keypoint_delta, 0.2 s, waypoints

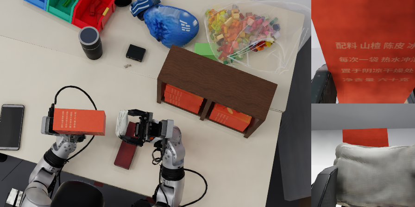R -76 1035 260, -72 -69 3, 11 -8 99, 55. L -181 1062 265, 39 -91 -14, -4 13 -99, 49. Camera 1392, 0 96 29, 100 0 0

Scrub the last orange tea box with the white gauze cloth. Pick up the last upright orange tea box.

R485501506514489532504493454 L512497500489489545486502459
